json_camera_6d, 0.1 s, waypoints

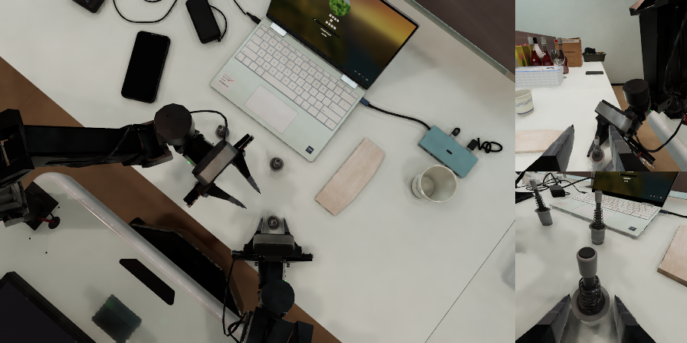R 34 114 867, 4 -89 45, 100 4 -1, 45. L -16 46 719, 74 67 -8, -67 73 -10, 35. Camera 889, 0 -12 -99
{"right": {"position": [0.034, 0.114, 0.867], "rotation": [0.007, -0.451, -0.893, 0.999, 0.039, -0.012], "gripper": 0.045}, "left": {"position": [-0.016, 0.046, 0.719], "rotation": [0.010, -0.128, -0.992, -0.673, 0.733, -0.101], "gripper": 0.035}}

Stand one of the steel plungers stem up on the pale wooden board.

{"right": {"position": [0.033, 0.113, 0.864], "rotation": [0.024, -0.441, -0.897, 0.999, 0.054, 0.000], "gripper": 0.000}, "left": {"position": [-0.016, 0.046, 0.718], "rotation": [0.009, -0.126, -0.992, -0.664, 0.741, -0.100], "gripper": 0.035}}
